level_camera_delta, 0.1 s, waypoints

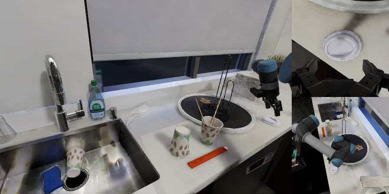R 749 385 713, 41 91 -9, 21 0 98, 85. Camera 457, 1 41 91, 100 -3 0

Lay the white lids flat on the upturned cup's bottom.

R502505499499502500501
